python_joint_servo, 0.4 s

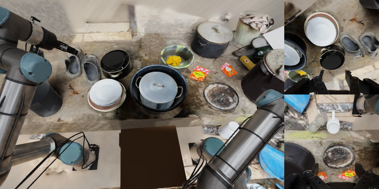R joints -139 -47 -112 -90 110 -45, 140 -623 270, 47 -2 -88, 0 100 -2, 87. L joints 64 -115 85 -95 -93 4, 403 339 438, 49 -29 -82, 51 86 0, 55. Camera -168 17 906, 54 -2 -84, -4 -100 0
right.servo_j([-2.422, -0.829, -1.956, -1.574, 1.920, -0.788])
right.gripper.move(0.087)
left.servo_j([1.123, -2.014, 1.488, -1.650, -1.618, 0.071])
left.gripper.move(0.055)

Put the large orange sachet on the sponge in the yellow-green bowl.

right.gripper.move(0.088)
left.servo_j([1.129, -2.023, 1.493, -1.652, -1.619, 0.061])
